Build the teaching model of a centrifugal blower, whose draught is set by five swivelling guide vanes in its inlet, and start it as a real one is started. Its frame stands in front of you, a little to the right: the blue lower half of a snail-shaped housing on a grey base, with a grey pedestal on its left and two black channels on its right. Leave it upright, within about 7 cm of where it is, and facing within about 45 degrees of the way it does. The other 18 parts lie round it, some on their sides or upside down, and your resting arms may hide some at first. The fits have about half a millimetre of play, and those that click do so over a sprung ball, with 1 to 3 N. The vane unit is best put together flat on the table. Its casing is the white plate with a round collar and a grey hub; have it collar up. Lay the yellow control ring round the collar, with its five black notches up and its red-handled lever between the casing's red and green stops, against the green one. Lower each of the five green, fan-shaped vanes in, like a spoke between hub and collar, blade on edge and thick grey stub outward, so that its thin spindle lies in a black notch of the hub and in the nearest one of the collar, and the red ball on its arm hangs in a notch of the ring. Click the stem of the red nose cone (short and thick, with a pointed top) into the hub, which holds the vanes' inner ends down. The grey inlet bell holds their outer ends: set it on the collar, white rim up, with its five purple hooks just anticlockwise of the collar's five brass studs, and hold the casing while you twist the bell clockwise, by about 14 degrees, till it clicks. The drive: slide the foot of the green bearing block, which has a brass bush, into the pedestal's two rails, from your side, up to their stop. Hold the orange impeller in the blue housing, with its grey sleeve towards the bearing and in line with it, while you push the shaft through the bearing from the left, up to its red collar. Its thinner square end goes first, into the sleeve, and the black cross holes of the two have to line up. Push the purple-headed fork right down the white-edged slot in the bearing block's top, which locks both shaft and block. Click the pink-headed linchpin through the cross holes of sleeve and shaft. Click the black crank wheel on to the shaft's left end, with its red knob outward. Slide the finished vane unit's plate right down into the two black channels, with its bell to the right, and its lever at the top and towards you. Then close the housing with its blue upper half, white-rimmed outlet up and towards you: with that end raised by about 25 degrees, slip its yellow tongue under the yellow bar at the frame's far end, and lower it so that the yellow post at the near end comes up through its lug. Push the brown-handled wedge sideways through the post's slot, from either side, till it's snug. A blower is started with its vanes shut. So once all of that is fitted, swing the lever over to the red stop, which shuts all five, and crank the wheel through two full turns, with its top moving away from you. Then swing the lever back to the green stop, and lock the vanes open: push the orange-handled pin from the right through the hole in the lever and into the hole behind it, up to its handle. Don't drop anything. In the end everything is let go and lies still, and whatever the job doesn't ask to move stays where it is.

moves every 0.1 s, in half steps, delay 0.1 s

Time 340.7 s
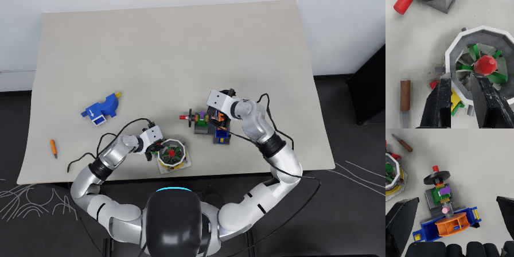C570 R515704343448575541536476590081e559679287 L472743323560576525540498408017e419709279

R494494502 L480498517504492502500
R496496501 L483498515502492503500
L489496508
L494498505
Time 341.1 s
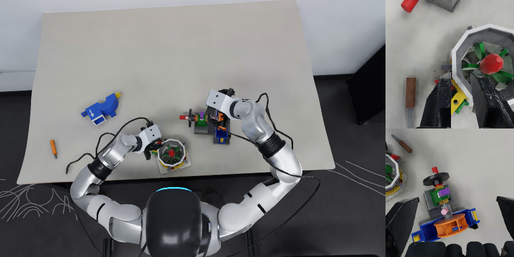C570 R514704343448575542535474590081e559679287 L470743325558577527542499409017e418709279

L497498502
hold
hold
L508508504
L513516508
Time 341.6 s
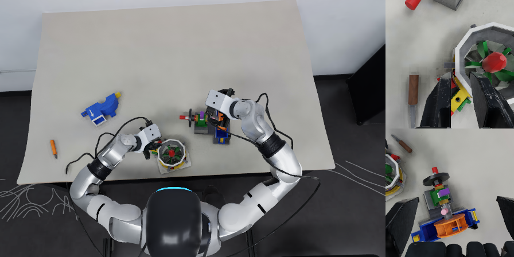C570 R514703343448575542535474590081e559679287 L470743325558577527543500410017e419709279

L516522508
L511518505
L511514505
L511512505
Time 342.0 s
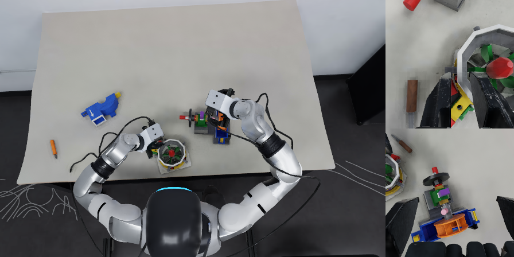C570 R514703343448575542535474590081e559679287 L472746327558577528544500410017e420711280

L512514503
L512516503
L514516502
L511512502
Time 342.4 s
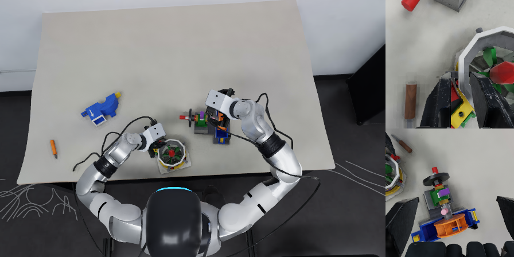C570 R514703343448575542535474590081e559679287 L473748328558577528544500410017e421712281

L507508500
L504504499
L503502498
L505502496
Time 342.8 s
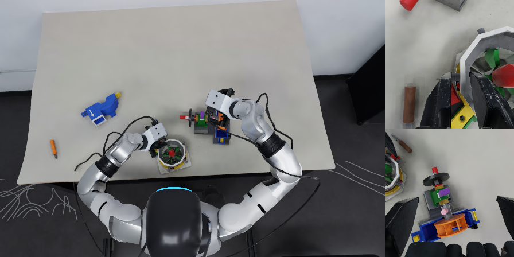C570 R514703343448575542535474590081e559679287 L474749328557577528544500410017e422712282

L505502496
L503502498
hold
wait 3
L502500499502500499482
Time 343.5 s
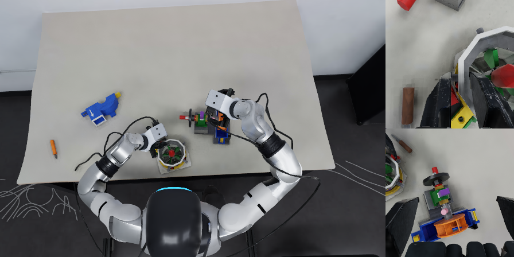C570 R514703343448575542535474590081e559679287 L474749328557577527543500410017e422712282

L502500499502500499482
L500500500502500499494
hold
hold
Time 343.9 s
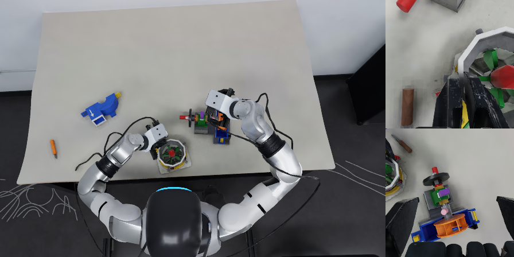C570 R514703343448575542535474590081e559679287 L474749327558577528543500410005e422712281

hold
R494500502500498500460 L498488501
R490498503502496499460 L498476501
R485496506503494498460 L500458500
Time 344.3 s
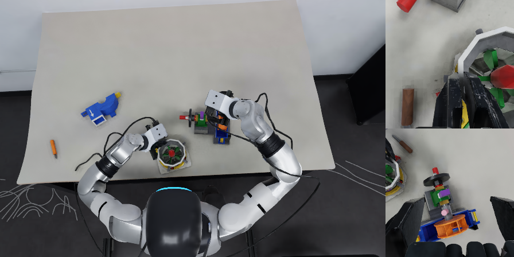C570 R513703343448575541534474590042e558678288 L473748328556578528544501410005e422711282

R480494507504492495478 L504442502
R474494509504490495490 L506434501503504500496
R474494509505490494500 L504434502504504502496
R475494510505492494500 L506440505517512513496
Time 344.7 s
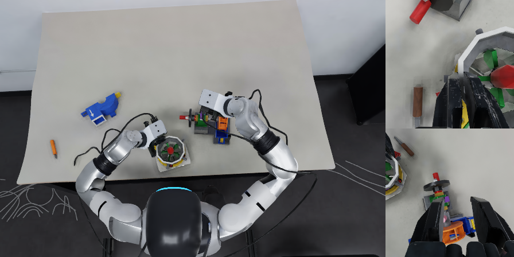C570 R509702345448575540528471591026e555678290 L473739328556578529543503410005e422707284

R474494509505492494500 L509446509526518523496
R474494509505492494500 L511458515539524536496
R474494509505490494500 L507470520546526543496
R474494509505490494500 L506474523550528545496
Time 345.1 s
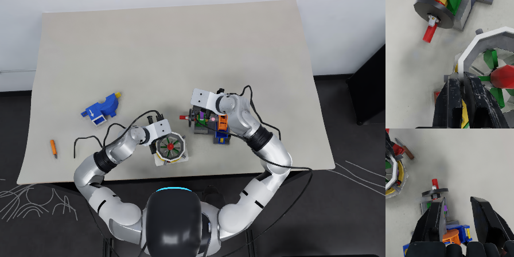C570 R503701346448576540521467592026e552677293 L476730330547580537527527408005e423700288

R475494510505492494500 L505476524551530547496
R477494509505492494500 L507476527552530549496
R477494509504492495500 L506478528552530549496
R477496509504492495500 L507480527554530547496
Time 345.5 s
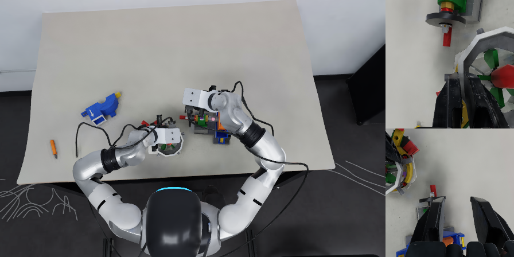C570 R498700347448576539515463592026e548676295 L477727334533578553498557418005e426693291

R477498509504492495500 L510480527553530546496
R481500508504494495500 L509478530556530546496
R484500509504494495500 L511478532556530546496
R485500511505496496500 L508480531557530545496
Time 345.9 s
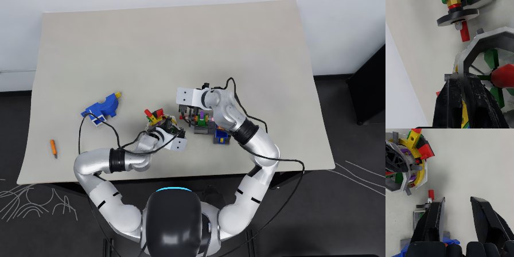C570 R494700348449577538509461592026e544675297 L479724338525566571461573445005e429686294

R485500511503496498500 L511478532557530545496
R487502509503496498500 L509482530557530545496
R484502509 L512478531560530545496
R489506508 L506480533559528544496
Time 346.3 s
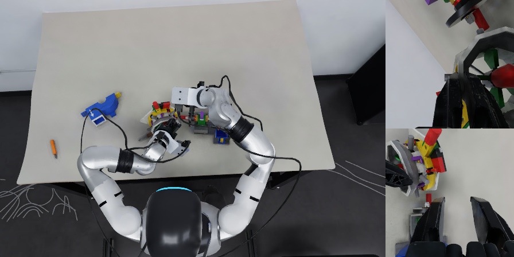C570 R491701350449577537506460591026e541676298 L482723341525550583432570478005e435682296

R491506509 L507478534560530545496
R494506509 L502480533557526541496
R496510508 L506482528551524537496
R497510507 L502482526546518529496
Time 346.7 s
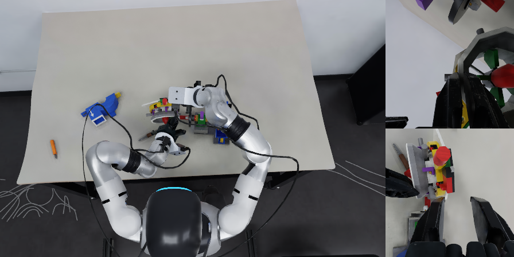C570 R489702351449577538506459591026e540676299 L484724344531535589416553508005e440681299

R499510506 L502482523540516525496e513510508
R499508506 L501478522533512518496e500512503
R501506504 L500478520528510514496
R501504504 L502480513519506509496
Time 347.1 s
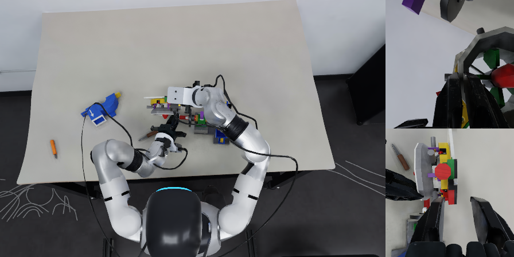C570 R488703351449577538506459591026e539677299 L485724346534526590412542522005e443682300

R502504503 L498482511514502502496
R501504502 L499482508510500500496
R503504500 L497480510509500499496
R503502500 L499480508509500499496
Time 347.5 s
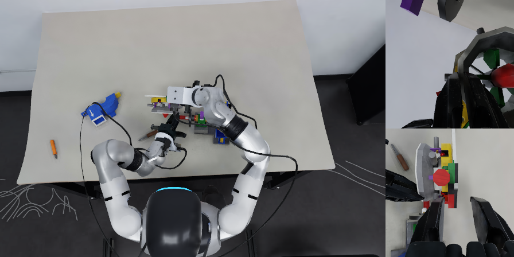C570 R488703351449577538506459591026e539677299 L485724346535525590411541523005e443683300

L499480508509500499496
L499482508509500499496
L499488506
L500494503
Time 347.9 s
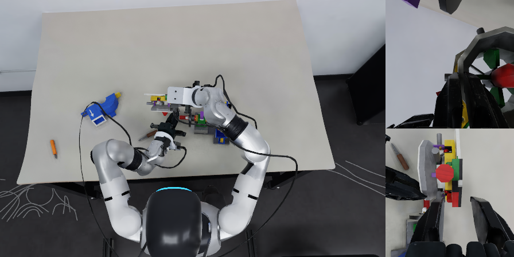C570 R488703351449577538506459591026e539677299 L484722347535522591412540524005e443682300

hold
hold
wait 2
R495510506
R488520511
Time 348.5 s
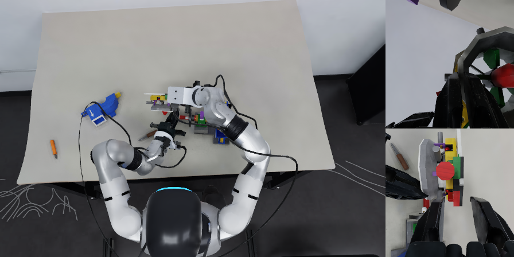C570 R488703352449577538506459591026e539677300 L484722347535521591412540524005e443682300

R488516511
R488514511502498499500
R488514511
R486516508
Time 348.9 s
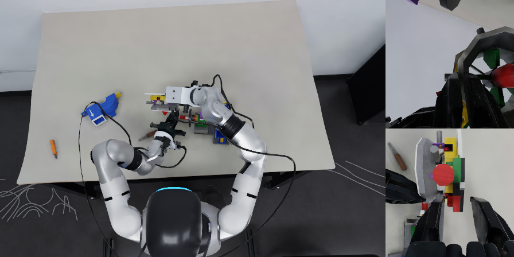C570 R486706353449577537505459591026e537678301 L484721347535521591412540524005e443682300

R492510506
R492508506
R490510507
R490514507
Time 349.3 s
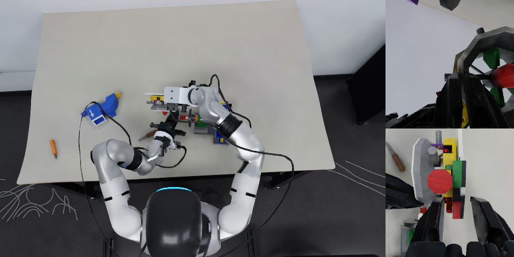C570 R485708354449577538505459591026e535680301 L484721347535521591412540524005e443682300

R490514507
R492510506
R495504504
hold
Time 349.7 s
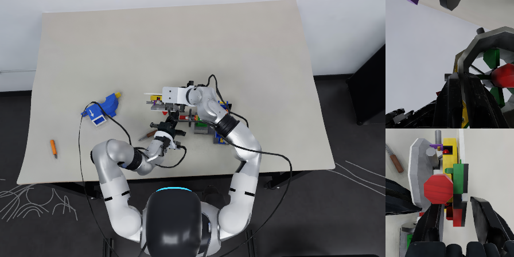C570 R484710355449577538505459591026e534681302 L484721347535521591412540524005e443682300

hold
hold
R498500501500500500473
R498500501500500500473
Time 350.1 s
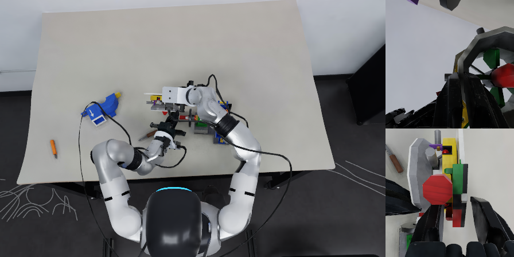C570 R484710355449577538505459591012e534681302 L484722347535521591412540524005e443682300

R497500500500500500487
R499500498500500500489
R500500500500500500489
R500500500500500500489
L502500499500500500514
L500500500500500500513
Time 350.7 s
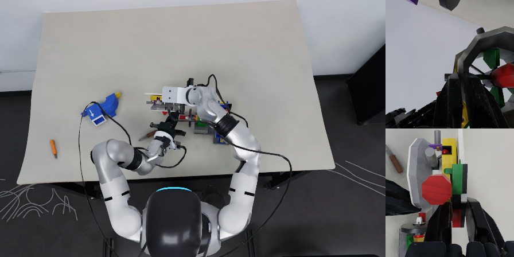C570 R484710355449577538505459591012e534681302 L484721348535521591412540524007e443682300

L500502500498500501509
L497508500
L497508500
L496506501
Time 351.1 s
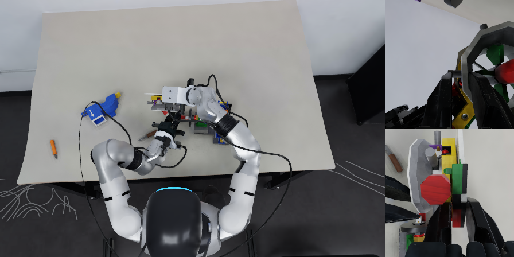C570 R484711356449578538506459591012e534681302 L485721348536520591412540525016e443682300

L492504489
L490500475
R498496501 L485494462
R498496501 L482494454496502498500e479496491
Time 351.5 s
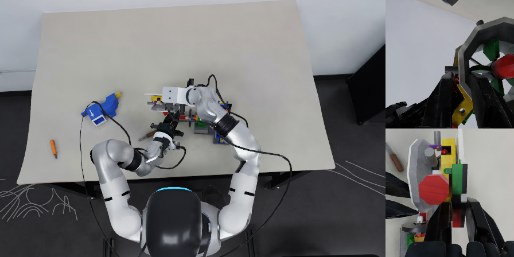C570 R484711355449578537505460591012e534681302 L483719345534520592412540524016e441681299

L480488458486500488500e446496477
L481482467476500478500
L498478480461502464500
L504480492450500455500
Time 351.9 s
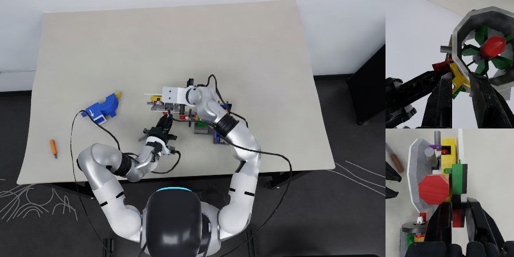C570 R484711355449578537505460591012e534681302 L477714341533527591418556513016e431679292

L517484500444500447500
L532486499445502444500
R524492505506496498490 L538492502443502442500
R550484511514494495490 L535490507446498443500
